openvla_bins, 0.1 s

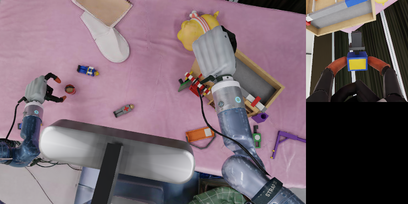R 171 -128 692, 61 -32 73, -52 -85 6, 35, tips 28 101 118, 23 130 140, 4 69 73, -14 77 67, -32 79 67. L -341 -46 1040, 54 1 84, -39 -88 25, 56, tips -17 85 128, -3 134 152, 7 71 81, 25 77 72, 45 80 77. Camera 1111, 0 -18 -98

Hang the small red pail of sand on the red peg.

127 126 132 134 137 121 0 128 128 128 128 128 128 128 128 128 128 128 128 128 128 128 127 128 132 130 125 130 135 128 128 128 128 128 128 128 128 128 128 128 128 128 128 128
